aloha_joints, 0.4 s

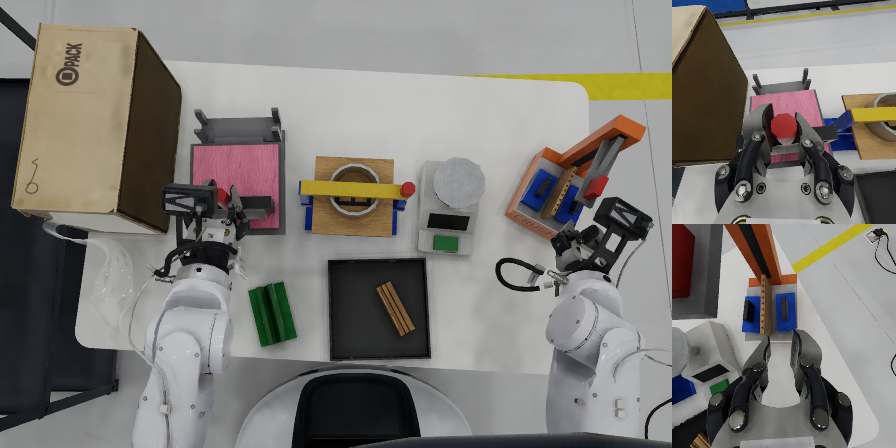R joints -79 -89 99 -108 -79 22 43, 420 -372 139, 69 -29 -66, -50 -85 -15, 25. L joints 77 -79 -81 -110 85 5 -29, 489 210 215, 92 -9 -38, -10 -100 -1, 23. Camera 300 40 983, 17 0 -99, -3 -100 0
[1.340, -1.379, -1.422, -1.911, 1.486, 0.092, -0.504, 0.20, -1.383, -1.558, 1.730, -1.889, -1.376, 0.382, 0.754, 0.22]

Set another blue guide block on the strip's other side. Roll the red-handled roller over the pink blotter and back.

[1.135, -1.409, -1.410, -1.713, 1.476, 0.067, -0.522, 0.00, -1.442, -1.631, 1.644, -1.743, -1.476, 0.406, 0.284, 0.85]
